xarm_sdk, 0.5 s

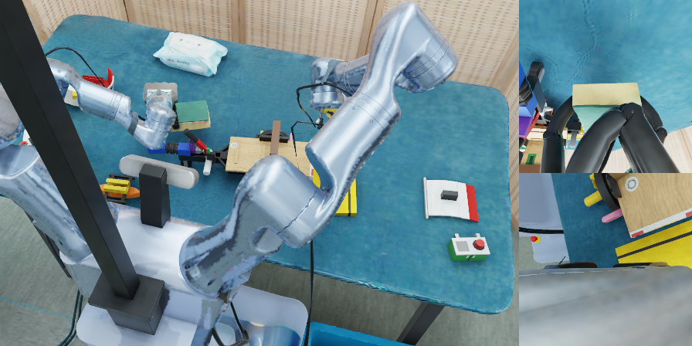R 378 -243 172, -37 32 -87, 89 -17 -43, 15, tips -6 100 109, -24 112 138, -25 80 84, -39 82 69, -57 80 62. L 461 163 77, 21 -46 -86, 91 42 0, 60, tips 32 85 126, 56 133 144, 46 80 85, 53 84 62, 67 80 48. Camera -353 -277 1058, 57 15 -80, 27 -96 1
right.set_servo_cartesian([377.9, -242.8, 171.9, -153.6, -13.1, 72.9])
right.set_gripper_position(121)
right.move_thumb(-5.5, 99.7, 108.6)
right.move_index(-24.0, 111.8, 137.6)
right.move_middle(-24.6, 80.5, 83.6)
right.move_ring(-39.2, 82.0, 69.1)
right.move_little(-56.7, 80.0, 61.6)
left.set_servo_cartesian([461.2, 162.7, 76.9, 180.0, 30.4, 114.6])
left.set_gripper_position(499)
left.move_thumb(32.2, 85.1, 125.9)
left.move_index(56.5, 133.3, 143.9)
left.move_middle(46.2, 79.9, 84.7)
left.move_ring(53.1, 84.2, 61.8)
left.move_little(66.8, 80.2, 48.3)

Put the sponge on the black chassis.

right.set_servo_cartesian([378.0, -242.8, 171.9, -153.6, -13.0, 72.9])
right.set_gripper_position(154)
right.move_thumb(-5.2, 99.9, 107.8)
right.move_index(-24.0, 111.1, 137.3)
left.set_servo_cartesian([471.1, 88.8, 120.5, 179.1, 31.8, 107.5])
left.set_gripper_position(441)
